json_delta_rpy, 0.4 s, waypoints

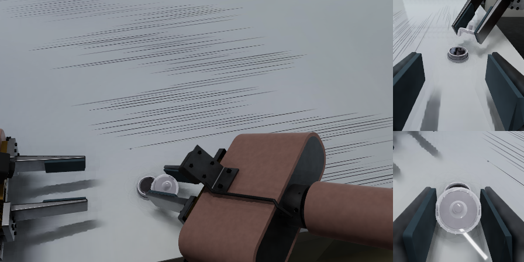R 417 38 32, 53 63 -56, 76 -64 0, 29. L 437 139 39, 0 -98 -22, -100 0 0, 44. Camera 209 49 433, 56 -12 -82, -20 -98 0

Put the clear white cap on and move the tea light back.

{"right": {"position": {"x": 3.3, "y": 6.6, "z": -0.9}, "rotation": {"roll": -0.8, "pitch": 0.7, "yaw": 0.1}, "grip": 0.31}, "left": {"position": {"x": 0.1, "y": -0.1, "z": -0.1}, "grip": 0.56}}
